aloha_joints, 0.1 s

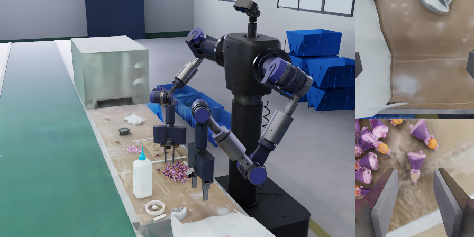R joints 142 -93 -131 -75 35 104 -1, 380 25 23, 8 16 -98, 89 -46 0, 29. L joints 59 82 -93 -109 -12 140 -20, 412 475 105, 0 -1 -100, 2 -100 1, 90. Camera 944 1675 877, -32 -88 -34, -94 35 0
[1.023, 1.430, -1.615, -1.899, -0.218, 2.436, -0.347, 1.00, 2.485, -1.622, -2.290, -1.311, 0.609, 1.819, -0.011, 0.32]

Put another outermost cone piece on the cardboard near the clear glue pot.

[1.026, 1.434, -1.613, -1.901, -0.217, 2.436, -0.349, 1.00, 2.480, -1.621, -2.295, -1.305, 0.607, 1.807, -0.013, 0.00]
